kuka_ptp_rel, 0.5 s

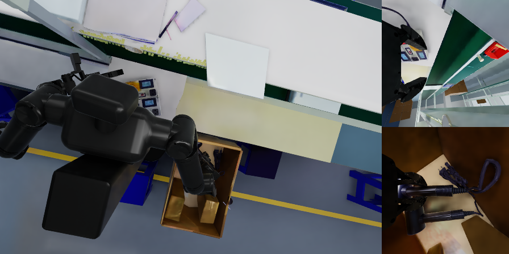R joints 50 -24 0 -59 -145 5 -8, -195 -450 -89, 3 -6 -100, -84 55 -6, 34. L joints 57 33 13 -136 87 38 4, 196 131 233, 50 -65 -57, 13 -59 79, 90. Camera 103 -179 1401, -8 -10 -99, 24 -97 8

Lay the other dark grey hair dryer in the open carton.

R: PTP_REL {A1 -4.19, A2 0.18, A3 0.48, A4 8.24, A5 -1.50, A6 4.45, A7 1.39}
R: GRIP(0.0)
L: GRIP(90.5)
